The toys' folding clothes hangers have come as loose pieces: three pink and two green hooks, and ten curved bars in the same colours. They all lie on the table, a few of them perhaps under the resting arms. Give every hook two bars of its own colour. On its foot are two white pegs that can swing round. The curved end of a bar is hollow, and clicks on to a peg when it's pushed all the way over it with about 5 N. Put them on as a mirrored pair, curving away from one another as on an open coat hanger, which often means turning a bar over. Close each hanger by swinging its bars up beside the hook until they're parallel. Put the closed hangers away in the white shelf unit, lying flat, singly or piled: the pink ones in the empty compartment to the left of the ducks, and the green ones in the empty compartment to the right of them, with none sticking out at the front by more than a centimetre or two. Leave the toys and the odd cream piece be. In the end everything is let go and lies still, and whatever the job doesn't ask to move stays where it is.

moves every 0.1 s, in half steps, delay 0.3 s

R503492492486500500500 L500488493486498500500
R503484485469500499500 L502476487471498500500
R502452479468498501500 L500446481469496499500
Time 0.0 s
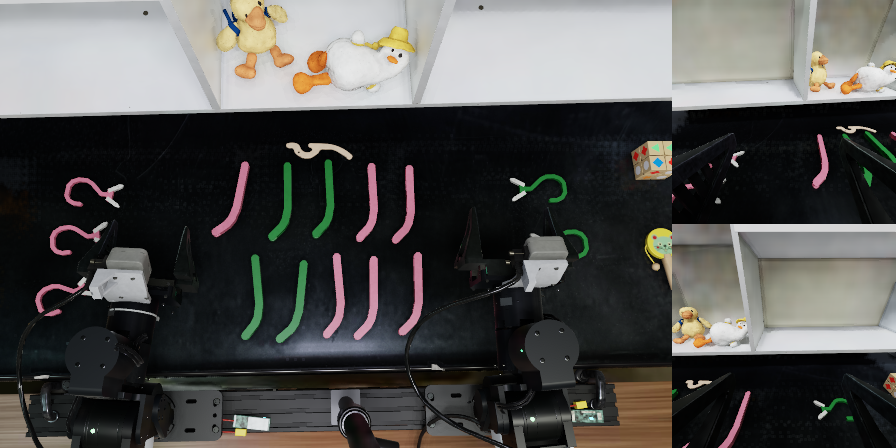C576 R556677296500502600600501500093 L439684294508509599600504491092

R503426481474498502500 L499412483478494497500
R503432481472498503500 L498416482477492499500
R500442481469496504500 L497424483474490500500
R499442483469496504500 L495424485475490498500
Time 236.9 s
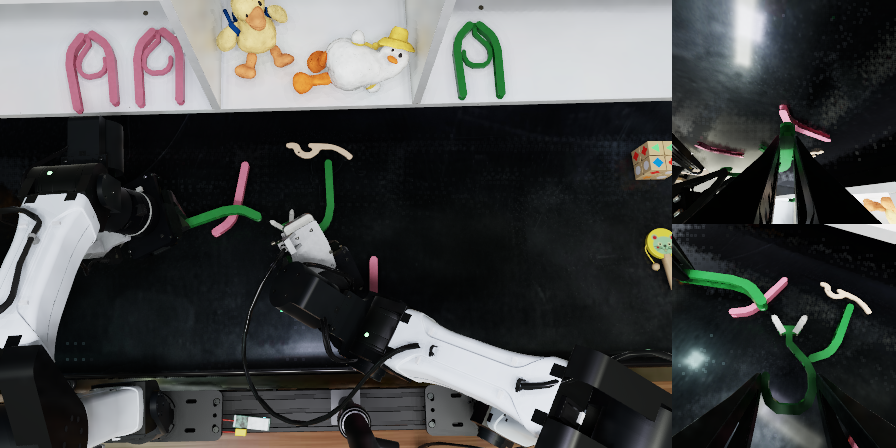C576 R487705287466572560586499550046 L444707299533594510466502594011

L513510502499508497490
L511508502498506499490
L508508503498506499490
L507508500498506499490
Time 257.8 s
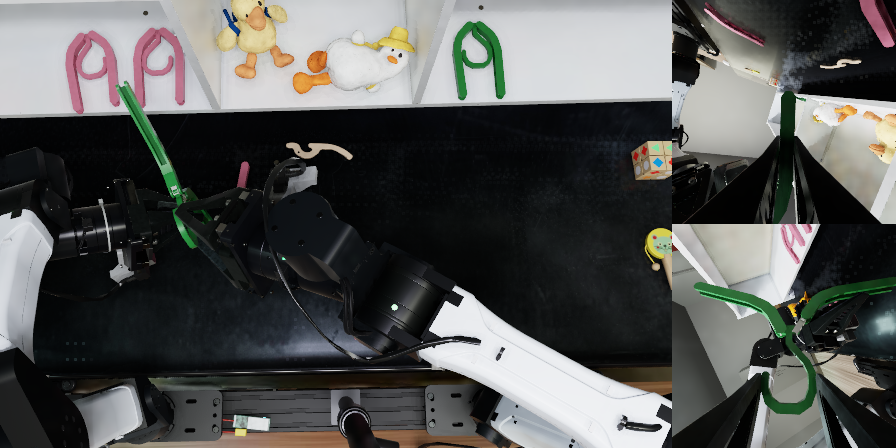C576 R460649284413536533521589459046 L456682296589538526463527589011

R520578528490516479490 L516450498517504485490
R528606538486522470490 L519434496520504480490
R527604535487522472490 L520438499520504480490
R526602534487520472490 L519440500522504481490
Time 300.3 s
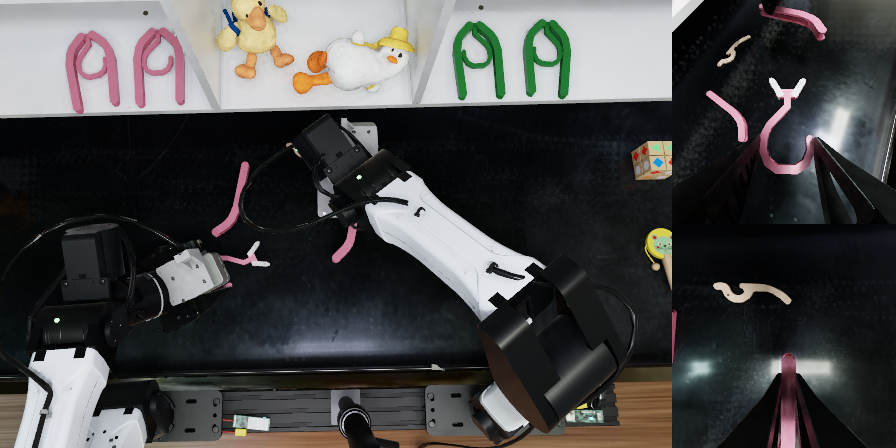C576 R506706311499595532600501501011 L462701280564568535540509409046

R485496509 L519534482481492504490
R485496509 L520532484485496505490
R488496507 L515532484487498506490
R492496504 L510534485487498506490
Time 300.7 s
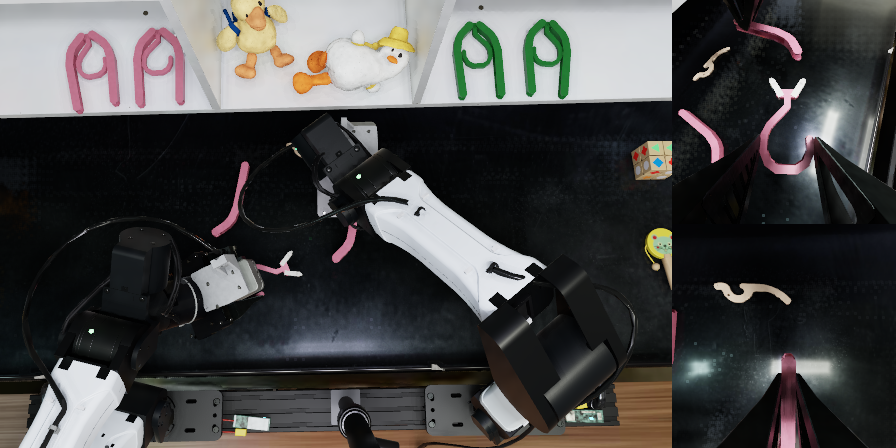C576 R506706311499595532600500501011 L472702277566568531539504408046

R496498502 L512534486487500506490
L514532485488504507490
L513532484488504507490
L505526489491502506490
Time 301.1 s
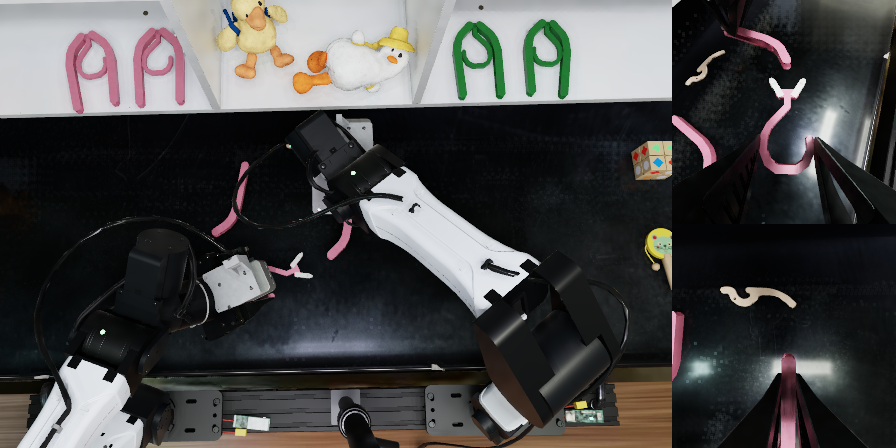C576 R504706312499595532600501501011 L476702276567568529538503407046

L507524490492500504490
L508522491492498504490
L511522491492498504490
L509524489491496506490
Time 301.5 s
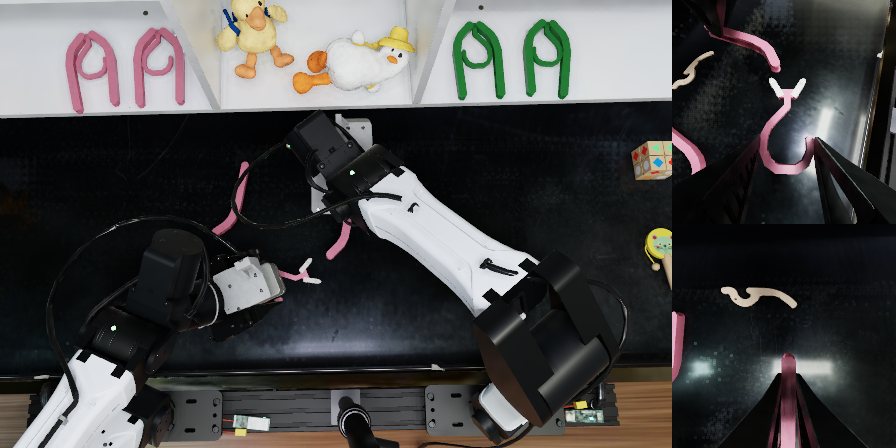C576 R504706312499595532600501501011 L479703275567569526535501406046

L504526491491496506490
L497526493491496506490
L494526494493496507490
L494526494493498507490
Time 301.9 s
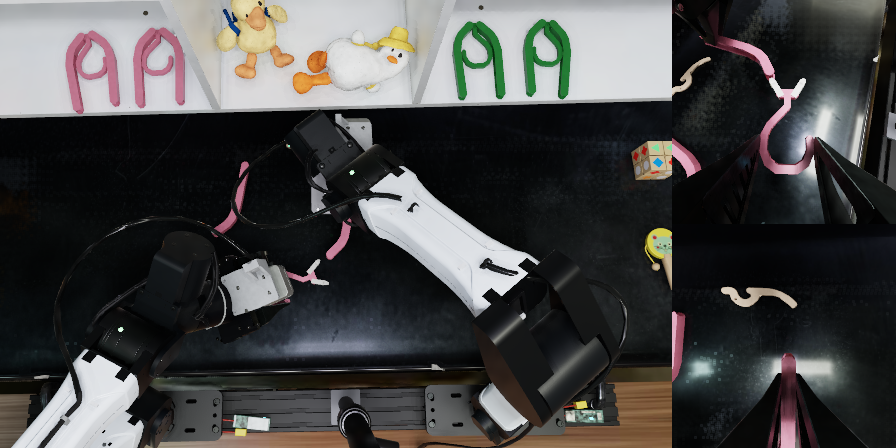C576 R504706312499595532600501501011 L482702274568569526534501406046

L494526494493498507490
L493524493494498506490
L494520494495498504490
L496516495
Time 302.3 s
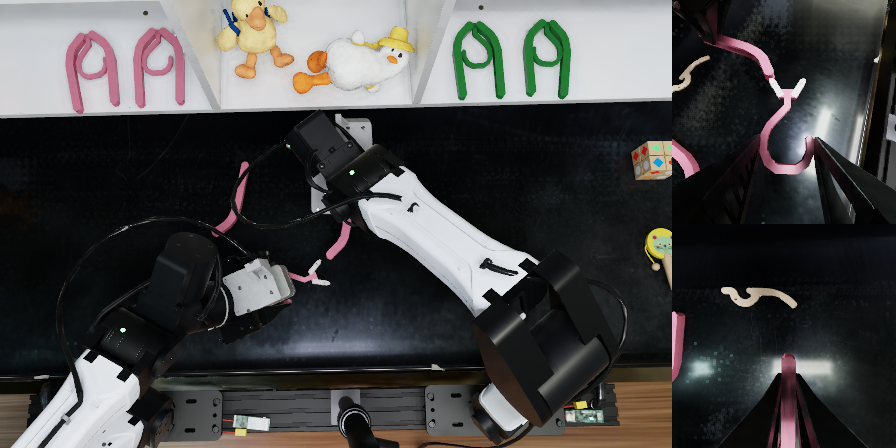C576 R504706312499595532600501501011 L482703274567569526535501406046

L498510496
L499506497
hold
hold
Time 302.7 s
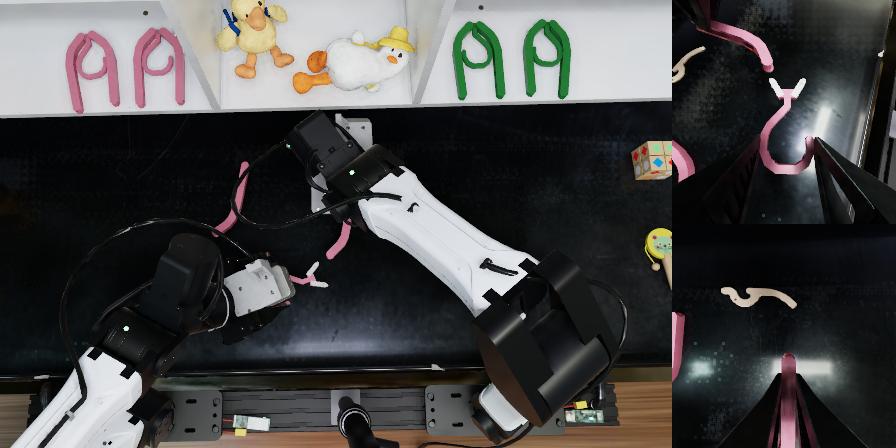C576 R504706312499595533600501501011 L481705274566571525536500407046

hold
R496500499
R489500498500496500490
R485502497
R486502496497494501490
R488502497497494501490
R488502497499494502490
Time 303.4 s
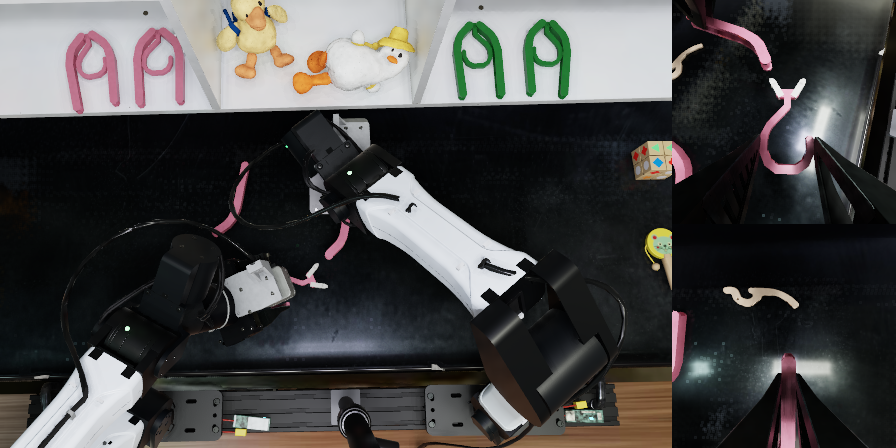C576 R503706312499595533600501502011 L481706274566571524536499407046

R483502496499492502490
R482502495498492503490
R485502497498492503490
R489502498498494503490
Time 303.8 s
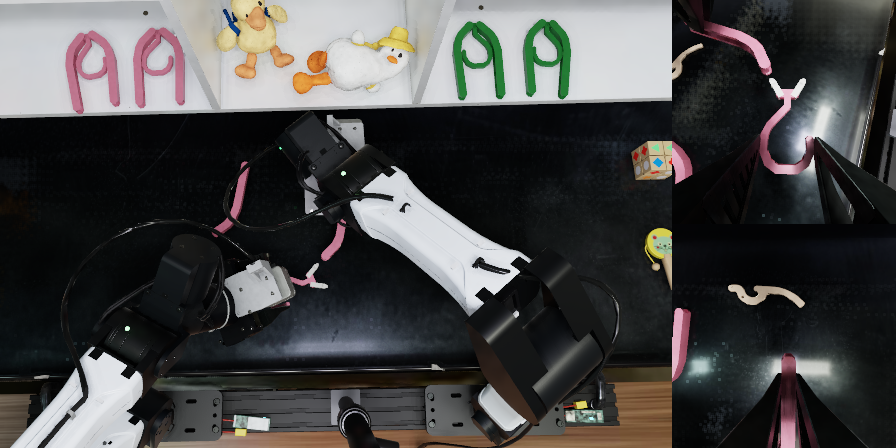C576 R501706312498595532600501503011 L481706274566571524536499407046

R492502497
R492502497
R492500497
R492502497
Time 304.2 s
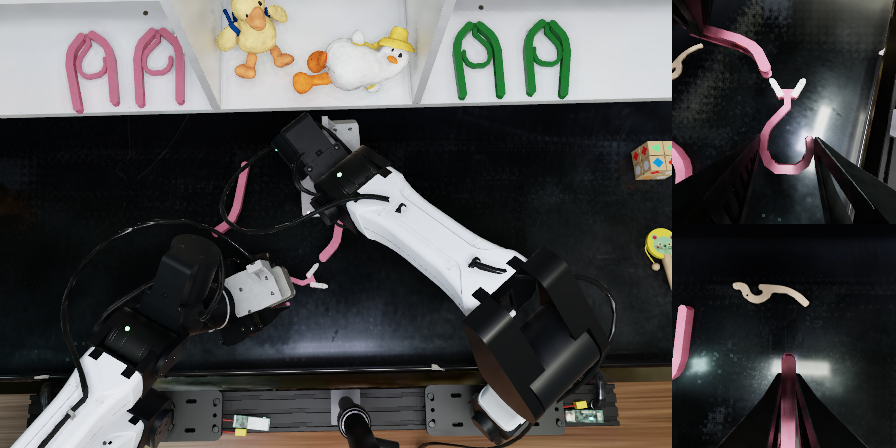C576 R500706312498595532600500505011 L481706274566571524536499407046

R494500498
R496500499
hold
hold
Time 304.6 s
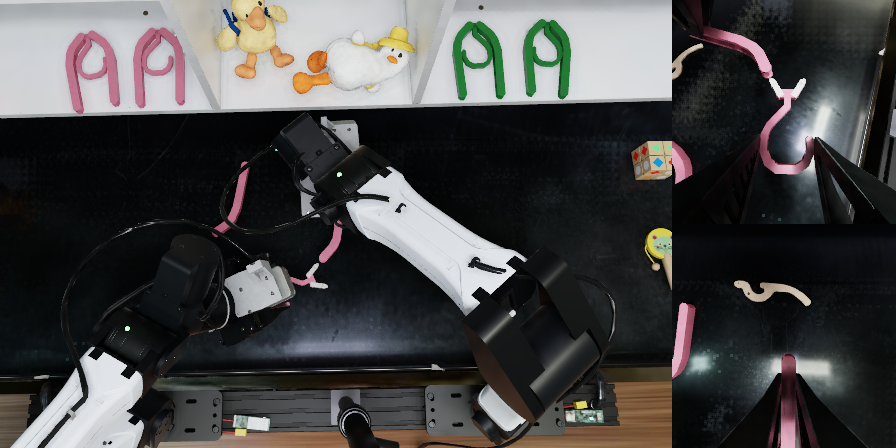C576 R500706311497595531600501506011 L481706274566571524536499407046

hold
hold
hold
R492500495500498500490
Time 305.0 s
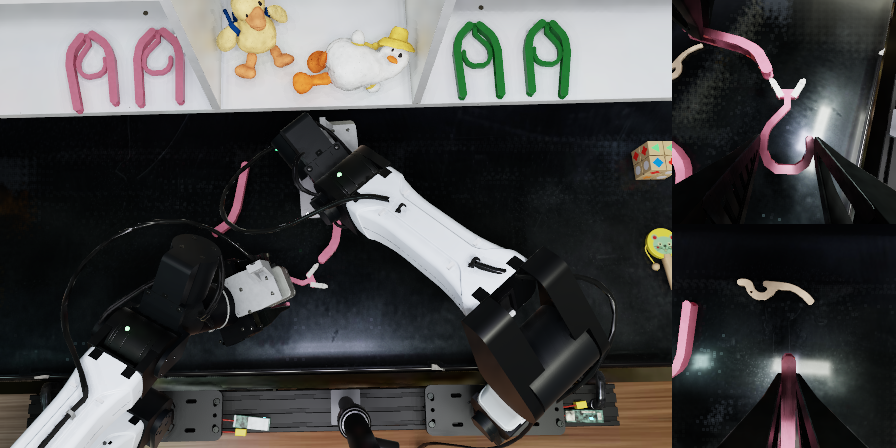C576 R499706311496595531600502507011 L481706274566571524536499407046

R482500488500494500490
R474500481500490500490
R471500479500490500490
R461502465494490506490 L501490510504498501490
R451504454488490514490 L501480520508496498490
R444506447482492520490 L503472528514494497490
R440506439479492522490 L505464537517492497490
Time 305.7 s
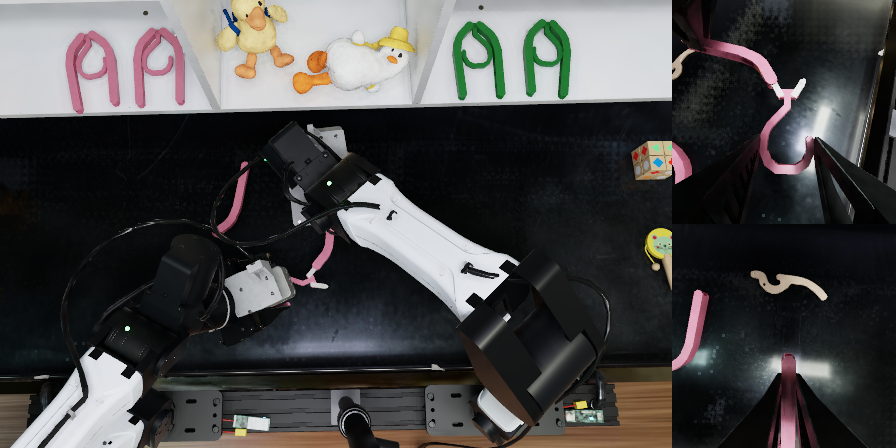C576 R495706308494595530599502513011 L481705274566571524536499407046

R439508436477492523490 L505462537517492497490
R446508443477496523490 L506462535517494497490
R449508443476496522490 L506462535517494497490
R461506453482496517490 L505470525512496496490
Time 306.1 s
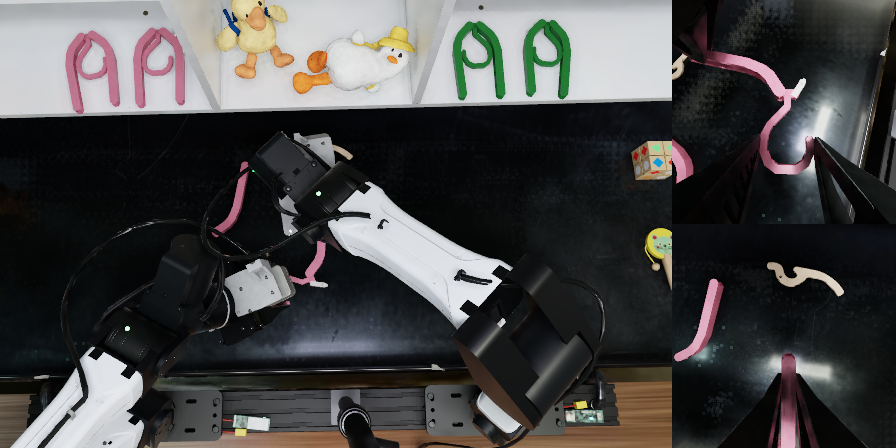C576 R492706306492595530599503517011 L481706274565571525536499407046

R469504463487498513490 L504476519509498497490
R477504470489498509490 L503480514507500497490
R477504470489498509490 L503480514507500497490
R480502475493498507490 L503484509507500497490
R484502480494500506490 L504486508504500498490
R490500486497500505490 L502490504
R493500488499500502490 L503492502501502498490
R497500493 L503496499
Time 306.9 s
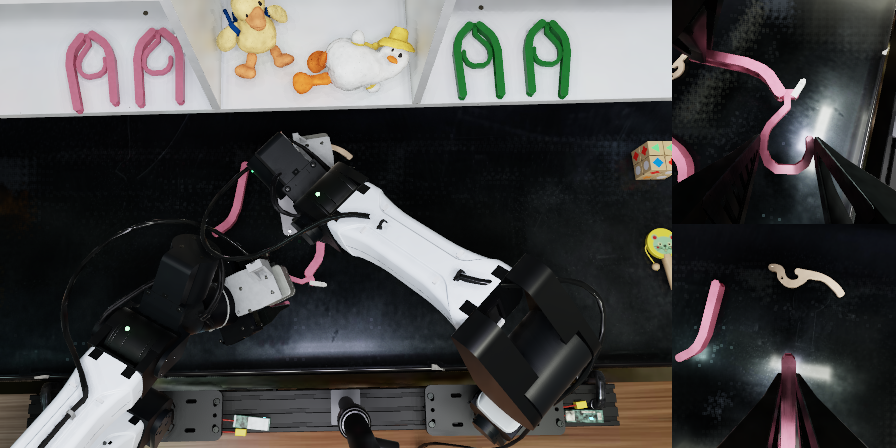C576 R492706306492595531598502517011 L481706274565572525537500407046

R501500498501500498490 L502498497500502500490
R501500498 L501498496
L502498497
L502498497
L502498497
L502498497
L502498497
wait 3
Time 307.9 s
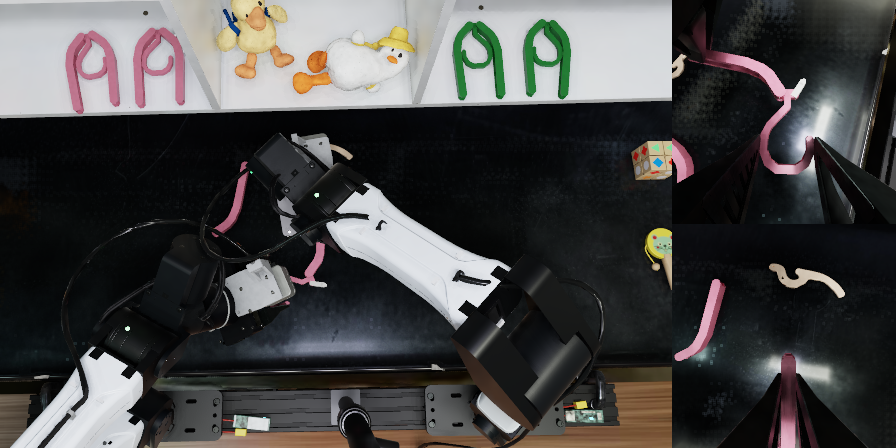C576 R492706306493595531598502518011 L481706274565572525537500407046

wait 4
R503490495500502500530
R503480492500502500530
R505464489502502501521
R505446489 L497498505
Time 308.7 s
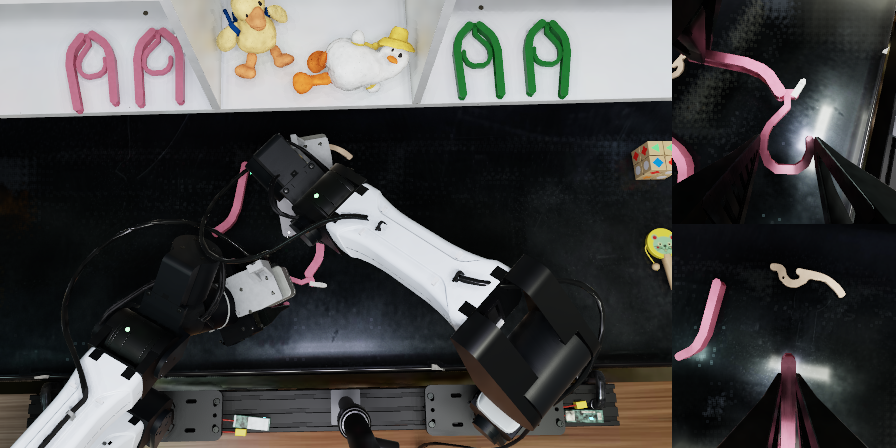C576 R491706306493595531598502518015 L481706274565572525536500407046

R477432506507504504500 L470502514498484503490
R450428522508508505500 L444504520496470507490
R432448534509512504500 L425504530496458507490
R434484535504516498500 L419506533496454509490
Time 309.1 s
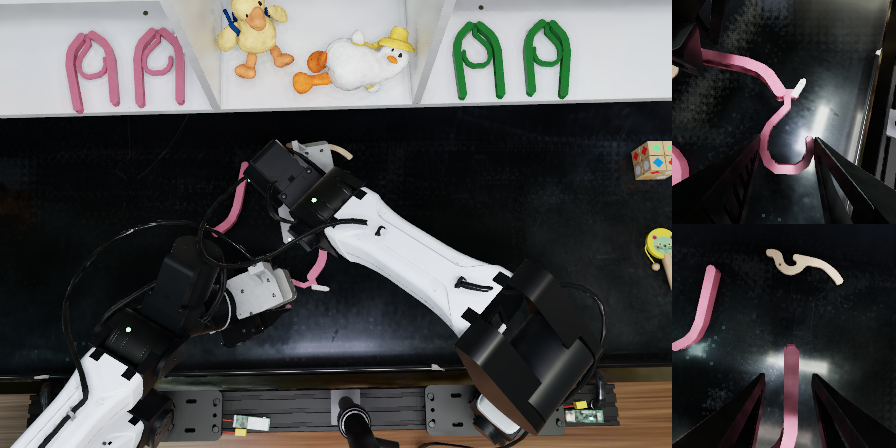C576 R492704302495596528599500517040 L481706273565572523535498407046

R444518535502518494500 L415506530493452510490
R444528538502518494500 L412502528492452512490
R453534536503518495500 L413490531494450513490
R457540532503518495500 L416474536497450512490
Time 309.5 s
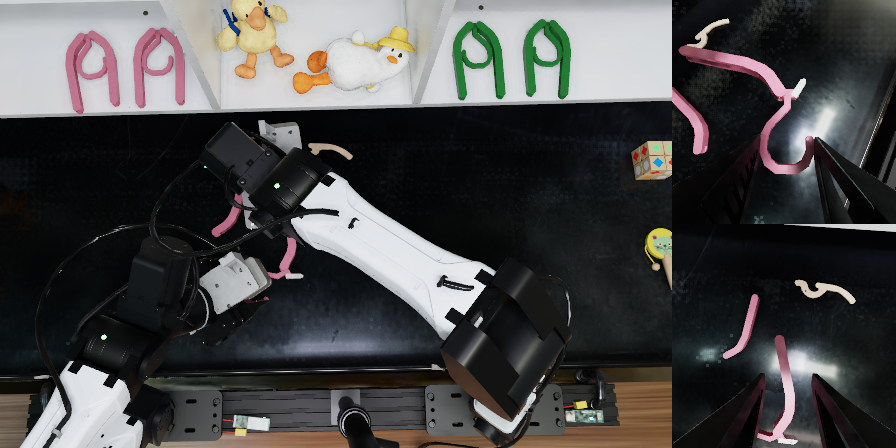C576 R481695305492595531599504514040 L473705275560574531550496413046

R471542526503518495500 L417452543500452512490
R479540525503516495500 L415440545502452511490
R492526519503512495500 L437450538505464511490
R495520518504512493500 L438450533502466511490
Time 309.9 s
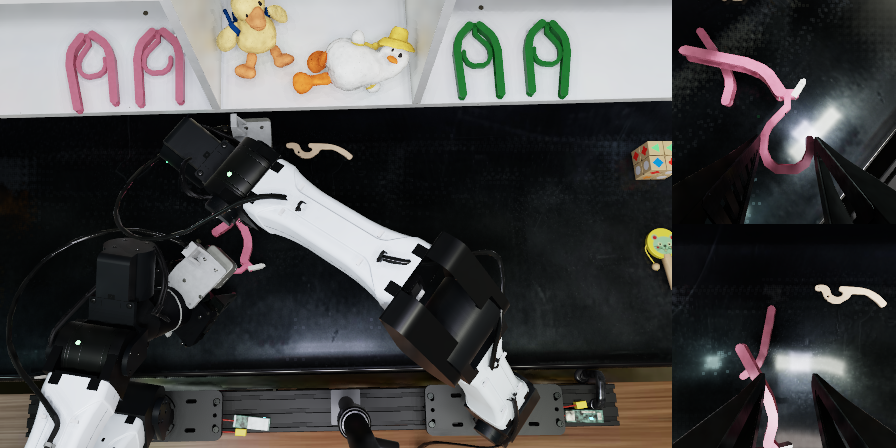C576 R470702310496595531600503505040 L458706277545581538572492431046

R498516518506510494500 L435450529498466511490
R499518516504510493500 L433444533501466510490
R500520514503510495500 L441450528501466510490
R502518516503510495500 L447458523500464512490
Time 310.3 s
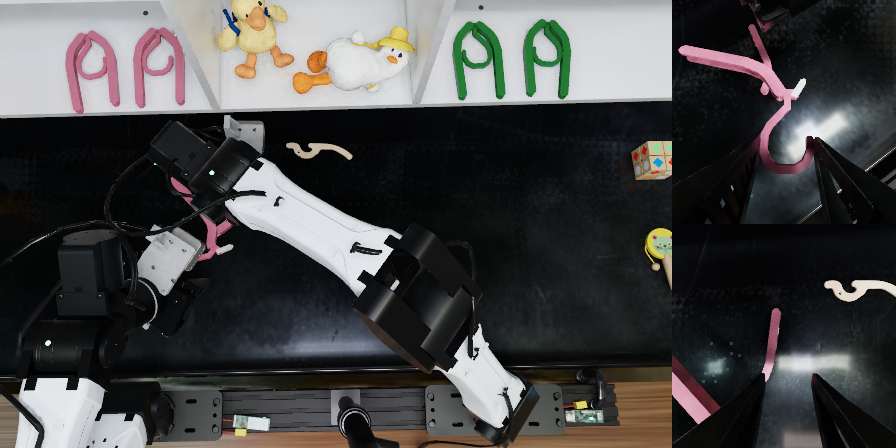C576 R466707311498595531600503498040 L449699281535583544583494445046

R503516514503510495500 L452464521500464512490
R504512512504508493500 L459472519501472510490
R504512512503508492500 L463478516499474509490
R506514513503510492500 L464478515499478509490
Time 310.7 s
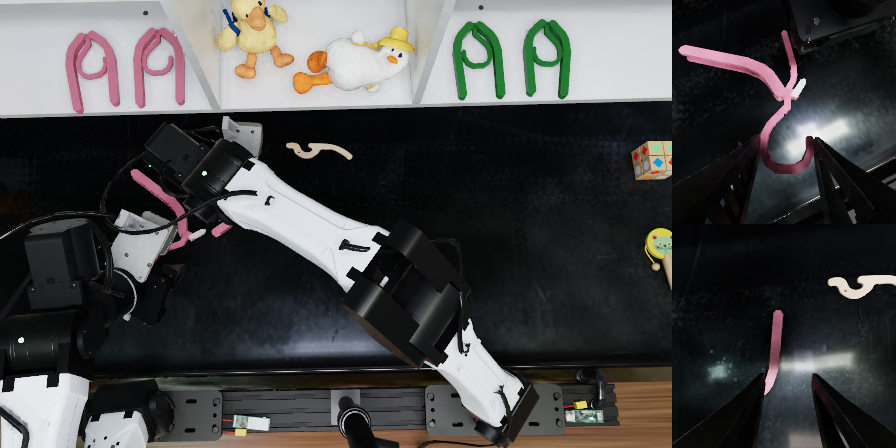C576 R465709312499595531600503493040 L443693283526584547590496457046

R506514513504508493500 L466478516500480507490
R507516512503510492500 L470480514503484507490
R506518513503512492500 L476484511503486507490
R503520514503510495500 L479486510503490507490
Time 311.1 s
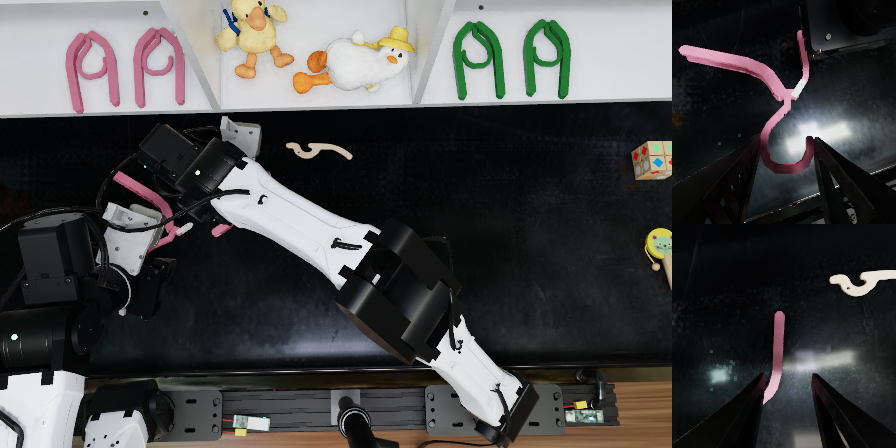C576 R464710313501595531599503489040 L440691284521586547594497465046

R506522513503508495500 L481484511503490507490
R507516512504504493500 L482484510503492507490
R507512512504502493500 L485488509504492505490
R507508512504500493500 L488496504502494504490
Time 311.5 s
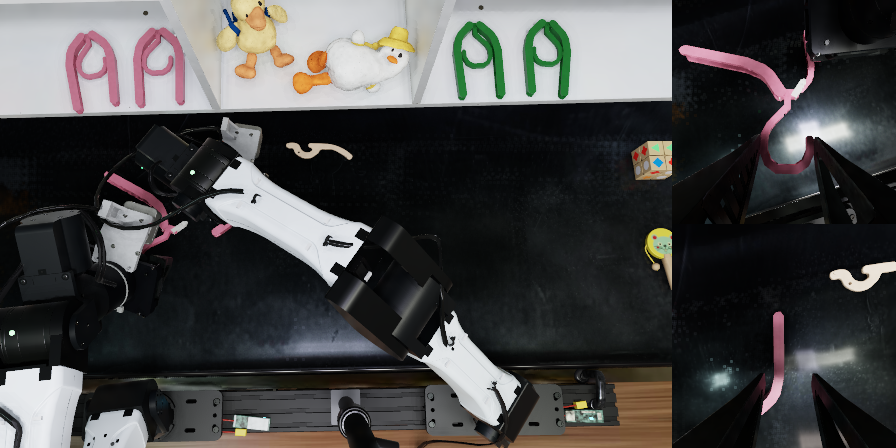C576 R463712313503595531599502484040 L439691284519586547595497468046

R506504513503500495500 L493498503
R506504513503500495500 L496498502
R507506512503500495500
R511508509502500494500
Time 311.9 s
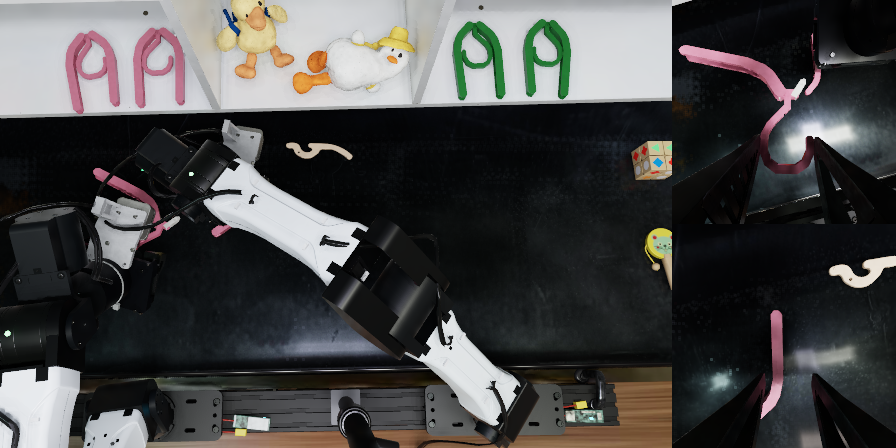C576 R463714313504595530598501482040 L437690285515586548596499471046

R510504507
R506502506
R504498505
R504498505
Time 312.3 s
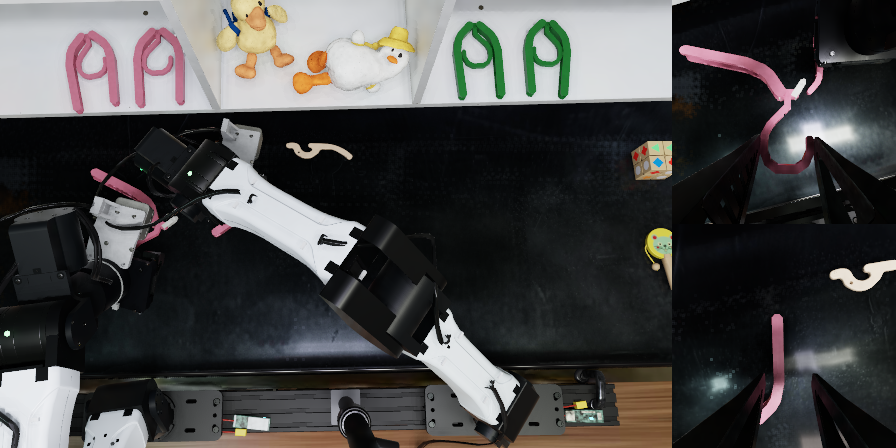C576 R463714314505595532598500482040 L436690285514586548596500472046

R503500502
hold
hold
R495510504500496500500
